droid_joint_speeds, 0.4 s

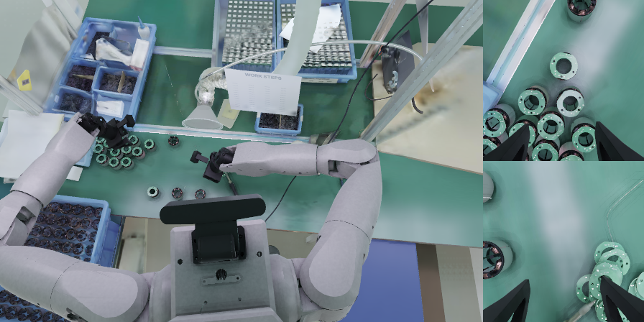R joints -66 -34 102 104 -78 -48 -14, 458 59 90, 13 36 -92, 92 -40 -3, 62. L joints 64 66 -84 -84 27 25 55, 605 386 157, 12 -34 -93, -94 -34 0, 55. Camera 39 -44 1306, 35 -2 -94, -9 -100 -1

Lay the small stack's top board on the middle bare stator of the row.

[0.04, -0.24, -0.05, 0.05, 0.27, 0.02, 0.27, 0.31, 0.00, 0.00, 0.00, 0.00, 0.00, 0.00, 0.00, 0.38]
